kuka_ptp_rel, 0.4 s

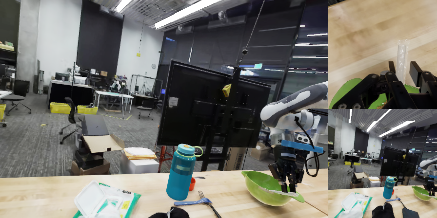R joints -20 30 -9 -91 4 91 -3, 480 -252 126, -45 23 -86, 45 89 0, 30. Camera 201 499 419, 88 -45 -12, -43 -88 19

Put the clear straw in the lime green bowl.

PTP_REL {A1 1.25, A2 -16.26, A3 -0.44, A4 -14.06, A5 -1.54, A6 13.93, A7 1.08}
GRIP(82.4)
